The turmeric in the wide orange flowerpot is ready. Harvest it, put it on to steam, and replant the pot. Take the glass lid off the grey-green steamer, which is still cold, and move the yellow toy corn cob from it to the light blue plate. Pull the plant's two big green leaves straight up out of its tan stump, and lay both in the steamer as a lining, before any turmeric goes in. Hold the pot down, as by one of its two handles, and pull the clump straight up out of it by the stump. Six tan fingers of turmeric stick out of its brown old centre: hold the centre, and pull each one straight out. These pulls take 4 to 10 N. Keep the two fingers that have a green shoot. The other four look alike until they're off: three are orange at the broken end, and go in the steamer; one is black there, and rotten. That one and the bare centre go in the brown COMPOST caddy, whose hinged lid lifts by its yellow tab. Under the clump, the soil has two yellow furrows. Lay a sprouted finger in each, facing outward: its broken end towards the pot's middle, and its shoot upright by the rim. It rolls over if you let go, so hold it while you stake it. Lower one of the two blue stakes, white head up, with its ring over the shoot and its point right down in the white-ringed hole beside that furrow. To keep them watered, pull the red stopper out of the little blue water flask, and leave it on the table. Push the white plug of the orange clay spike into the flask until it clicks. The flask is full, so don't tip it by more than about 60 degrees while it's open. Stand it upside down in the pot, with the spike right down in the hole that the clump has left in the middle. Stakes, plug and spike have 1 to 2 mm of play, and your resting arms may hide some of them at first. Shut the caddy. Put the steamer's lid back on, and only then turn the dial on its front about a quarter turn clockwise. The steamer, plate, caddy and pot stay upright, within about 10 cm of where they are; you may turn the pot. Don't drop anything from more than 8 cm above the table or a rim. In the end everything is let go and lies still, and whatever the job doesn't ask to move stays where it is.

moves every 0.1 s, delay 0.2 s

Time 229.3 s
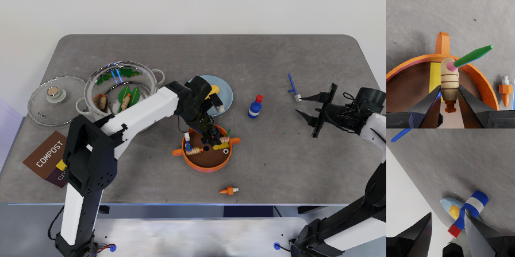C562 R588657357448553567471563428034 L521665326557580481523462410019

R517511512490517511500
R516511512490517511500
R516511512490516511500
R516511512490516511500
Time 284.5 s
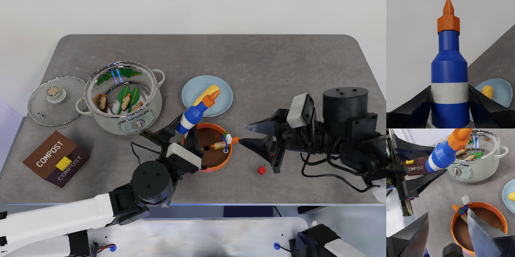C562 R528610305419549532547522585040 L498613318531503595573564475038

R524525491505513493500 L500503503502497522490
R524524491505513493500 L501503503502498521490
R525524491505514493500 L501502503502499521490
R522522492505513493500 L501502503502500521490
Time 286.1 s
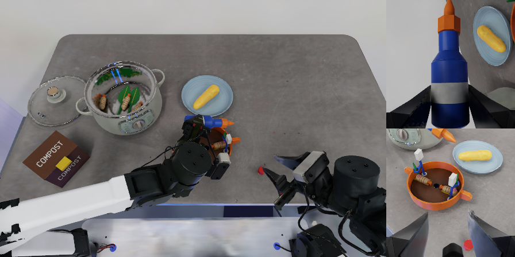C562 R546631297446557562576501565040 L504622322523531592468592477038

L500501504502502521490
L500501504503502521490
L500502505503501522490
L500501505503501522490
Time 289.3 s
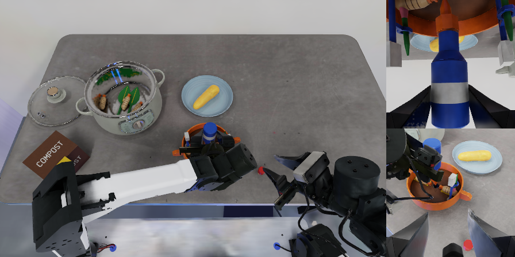C562 R546631297446557562576501565040 L512645327498548588400498499038

hold
hold
hold
L499501500
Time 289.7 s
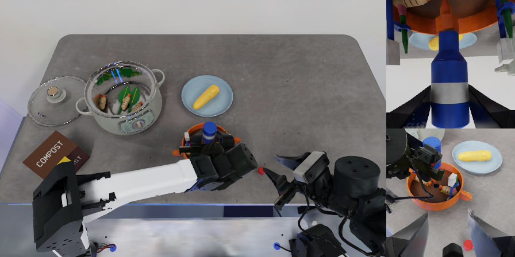C562 R546631297446557562576501565040 L512644327498547588400497499038

L499502501
L499505501500500499490
L499507502
L500509502
L500511502499501498490
L501514501
L502514500
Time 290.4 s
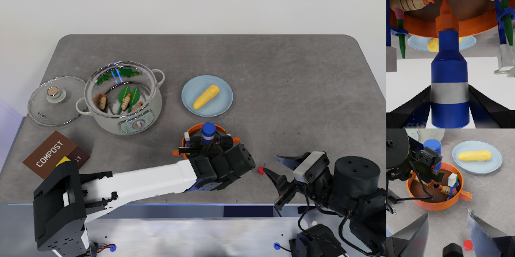C562 R546631297446557562576501565040 L511647328497547588400498498038

L503514499
L502512499
L502511500
L502510500
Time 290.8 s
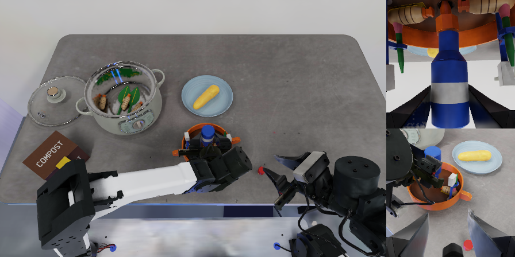C562 R546631297446557562576501565040 L511651328498547588400498498038

L502510500
L502508499
L501507499
L501506499
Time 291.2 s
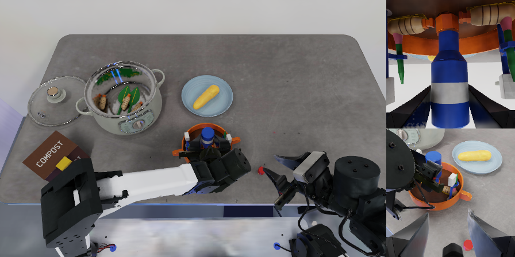C562 R546631297446557562576501565040 L511654328498547588400499498038

L502505499
L501504499
L501504499
L501504499
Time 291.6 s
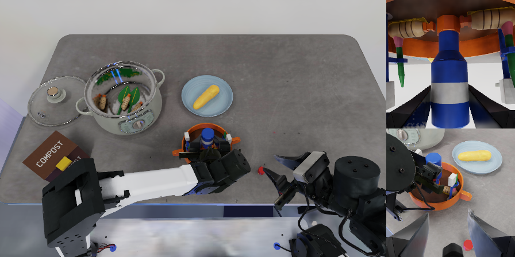C562 R546631297446557562576501565040 L511655328498547588400499498038

L501504499
L501504499
L501504499
L501503499
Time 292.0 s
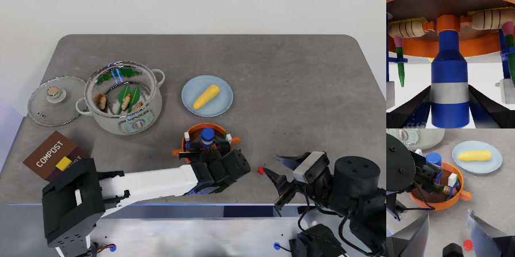C562 R546631297446557562576501565040 L511655328498547588400499498038

L501503499
L501503499
L501503499
L501503499
L501503499
L501503499
L501502499
L501502499
L501502499
L501502499
L501502499499501500517
L501502499499501500517
L501502499500500500514
L496490504505496500500
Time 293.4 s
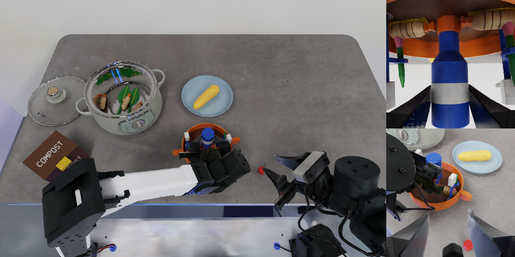C562 R546631297446557562576501565040 L512657327500549587400499500045

L496488504505496500500
L498492503504498500500
L498495501
L499495497
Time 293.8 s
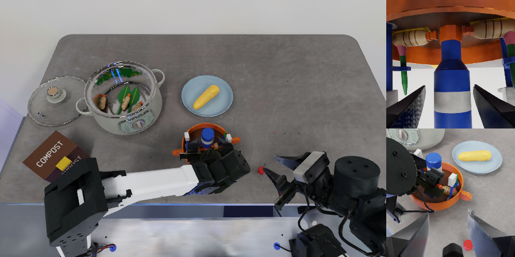C562 R546631297446557562576501565040 L512657327499549587400499500052

L500494493
L499490487
L499486482
L498478480
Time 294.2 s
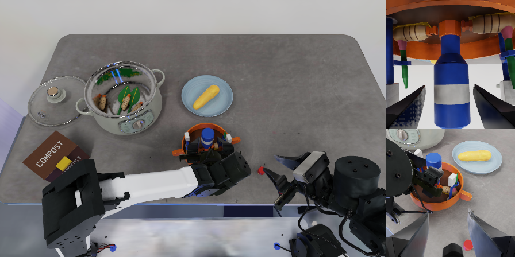C562 R546631297446557562576501565040 L512655326499547588400499499052

L497473481499499499500
L490473489499496497500
L485477495499494494500
L478486503498490491500
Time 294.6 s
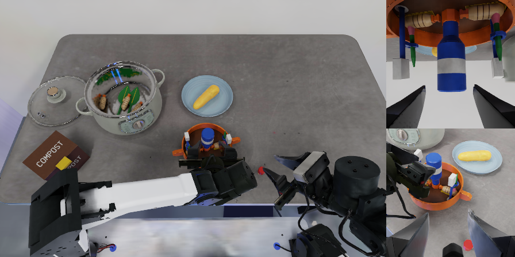C562 R546631297446557562576501565040 L512648319500548588400500500052

L474491509498488487500
L471496512497487485500
L471499512496487484500
L471501512496487483500
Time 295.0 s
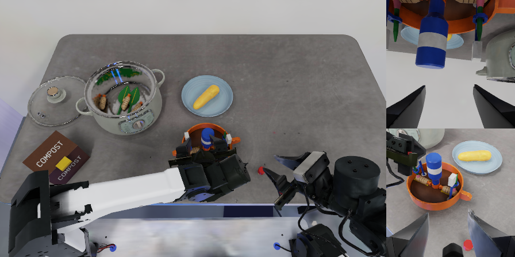C562 R546631297446557562576501565040 L505641320495549587401511489052

L470501511496487483500
L471500511496486482500
L472500512497486482500
L472501512497487482500
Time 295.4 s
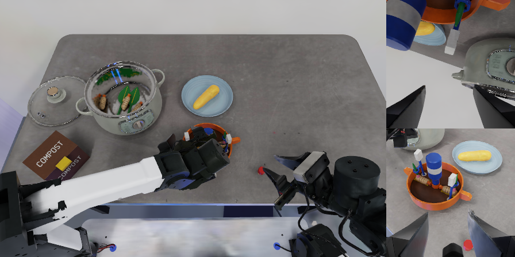C562 R546631297446557562576501565040 L492640325490553584410531470052

L472500512497487482500
L473499512497487482500
L473500512497487482500
L474500512497487481500
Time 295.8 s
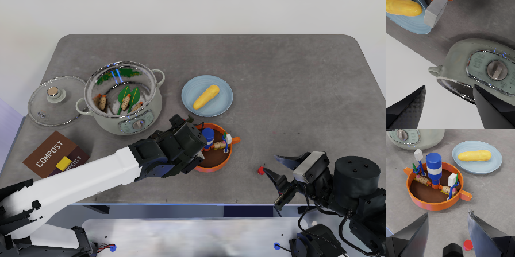C562 R546631297446557562576501565040 L480639329487558580425548453052

L474499512497487481500
L474499512497487481500
L474500512497487482500
L474500512497487482500
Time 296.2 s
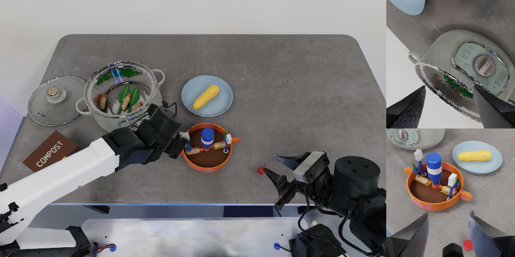C562 R546631297446557562576501565040 L468639334486563576447560440052

L474499511497487481500
L474499511498487481500
L474499511499487482500
L474499512500487482500
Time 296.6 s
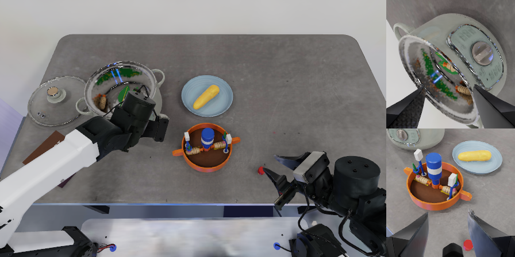C562 R546631297446557562576501565040 L456638339486568572472567431052

L474498513501487481500
L474497514503487481500
L474497514504487482500
L474497515504487482500
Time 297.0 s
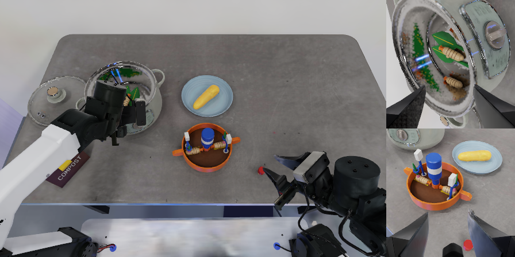C562 R546631297446557562576501565040 L444638343487571569499570428052

L474496515504487482500
L474496515504487481500
L474496515504487482500
L474495516505487482500
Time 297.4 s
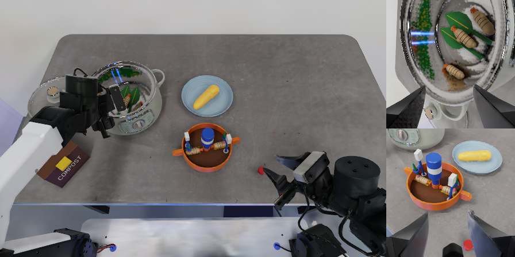C562 R546631297446557562576501565040 L432638348489571570527570433052

L474495516505487482500
L473494516505487482500
L473494516505487482500
L473494517505487482500
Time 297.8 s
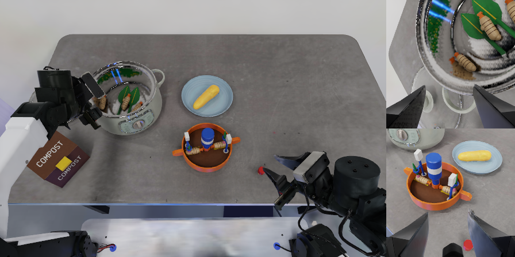C562 R546631297446557562576501565040 L422638352489570570549565442052

L474495517505487482500
L473495516505487482500
L473494516505487482500
L473494516505487482500
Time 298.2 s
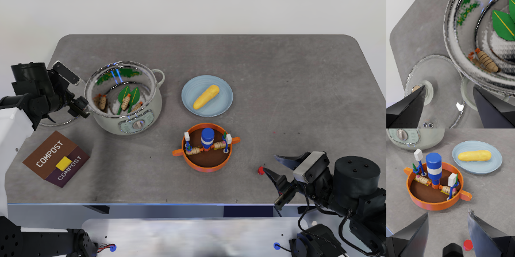C562 R546631297446557562576501565040 L410637357490569572571555456052

L473496516505487483500
L474501515505488484500
L475505515506488485500
L477511514506490486500
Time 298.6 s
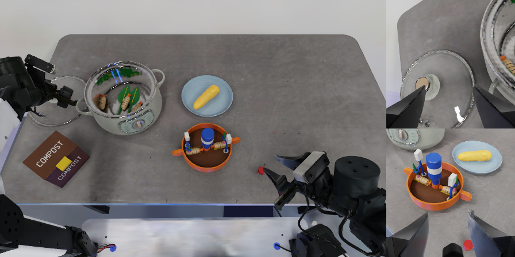C562 R546631297446557562576501565040 L397637362491568573589539475052

L479516514506491487500
L480521513506492489500
L481524512506492490500
L480524512506492490500
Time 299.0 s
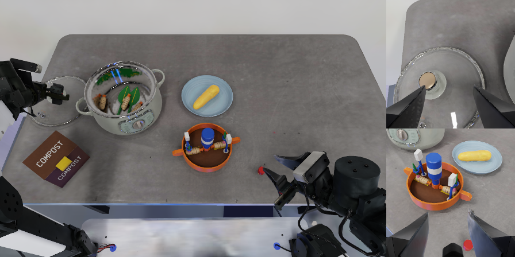C562 R546631297446557562576501565040 L387643366491565575596525491052

L480525513507493490500
L488513509505496493500
L490511508505496494500
L490511509505496494500
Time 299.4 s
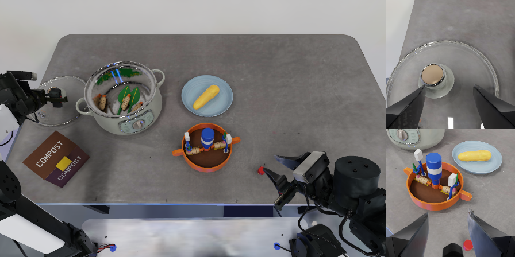C562 R546631297446557562576501565040 L380654369490563577599514502052

L487516508504496494500
L493509505503498496500
L494505505503498497500
L495506506503498497500
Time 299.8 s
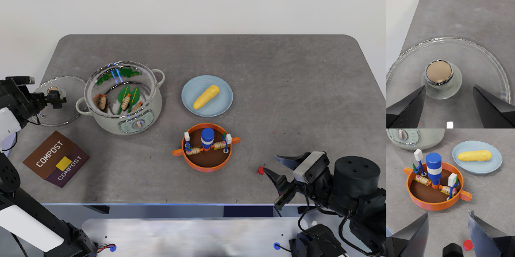C562 R546631297446557562576501565040 L376660371489561578599508508052

L494508505503498496500
L494505504503498497500
L495504504503499497500
L496505504503499497500
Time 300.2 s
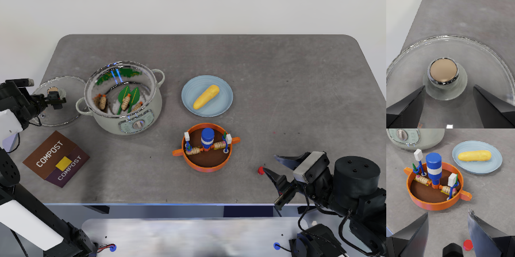C562 R546631297446557562576501565040 L374663372488560579599504511052

L496505504502499497500
L496504504502499498500
L497502503
L499499502
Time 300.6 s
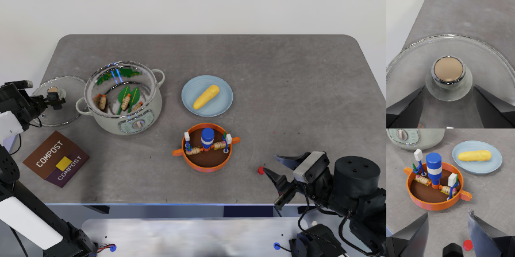C562 R546631297446557562576501565040 L372665373488560579599501514052

L499497502
L500498502
L500498502
L500498502
